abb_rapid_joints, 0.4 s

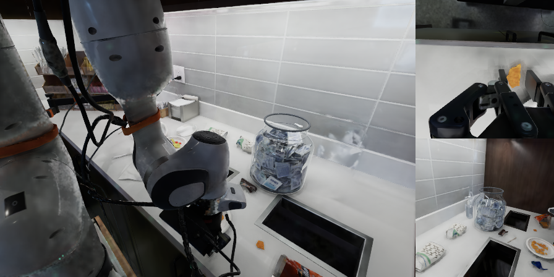R joints -8 -3 -13 -174 -6 170 -18, 267 -93 14, -4 0 -100, -7 100 0, 29. Camera 26 -349 550, 61 63 -48, 72 -70 -1
MoveAbsJ [-7.5,-3.2,-12.8,-174.4,-6.3,170.1,-18.4], vmax, fine, tool0;
g_MoveTo 29.3;

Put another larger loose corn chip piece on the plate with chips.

MoveAbsJ [-7.2,-2.3,-12.8,-174.4,-5.6,171.0,-18.9], vmax, fine, tool0;
g_MoveTo 29.5;
